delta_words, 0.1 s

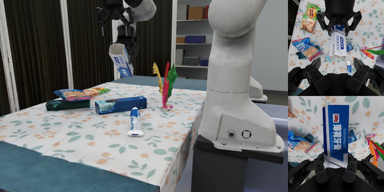R -95 87 957, -8 86 -51, 99 0 -16, 54. L -112 -25 866, 2 98 18, 99 0 -13, 85. Camera 282, 0 25 97, 100 1 0

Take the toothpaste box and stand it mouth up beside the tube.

R left 9 down 1 near 12 tipnear 1 ccw 2 close 1 L left 2 near 2 tipaway 0 open 1
